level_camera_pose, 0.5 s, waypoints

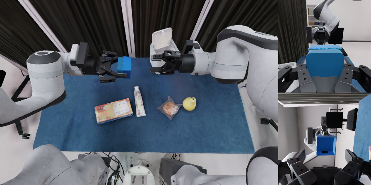R 42 510 319, -100 2 0, 2 100 2, 85. L -71 513 307, 99 11 -2, -2 -2 -100, 56. Camera 863, -2 93 36, 100 2 0
R511628330400502500502600502085 L482628327599511498498498400056

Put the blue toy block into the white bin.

R505627325400500501500600500085 L489628326600500500500500400016
